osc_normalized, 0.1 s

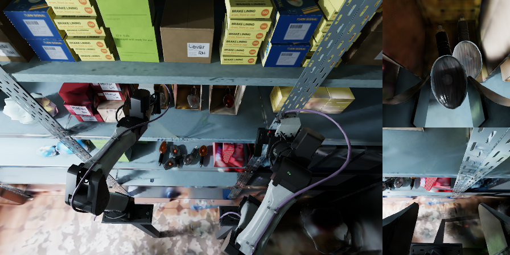R 190 -292 499, 85 1 -53, 1 -100 0, 87. L 425 166 426, 94 0 -35, -1 -100 -3, 51. Camera -163 -20 1143, 54 1 -84, 2 -100 1

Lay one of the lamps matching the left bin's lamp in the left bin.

[0.000, 0.000, 0.000, 0.000, 0.000, 0.000, -1.00, 0.002, 0.019, -0.078, 0.005, 0.024, 0.015, 0.76]
